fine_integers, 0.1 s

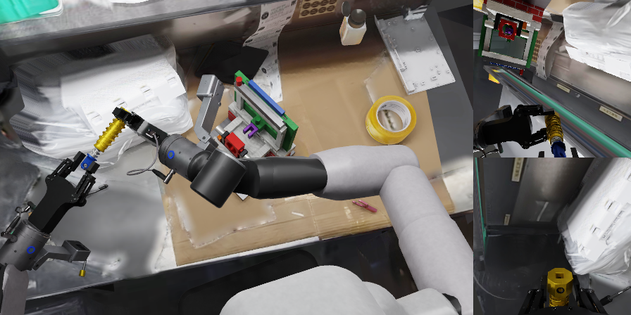R 497 141 274, 76 49 -44, -31 -33 -89, 32. L 441 237 263, 59 -80 9, 78 54 -31, 36. Camera 108 61 1099, 29 -10 -95, -34 -94 0
49741,14146,27427,-18928,9045,-6887,3192,44081,23679,26306,4782,14855,-10014,3592

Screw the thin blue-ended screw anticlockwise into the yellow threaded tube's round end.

49735,14159,27431,-18927,9038,-6888,0,43733,23386,26201,7493,13184,-6786,3582
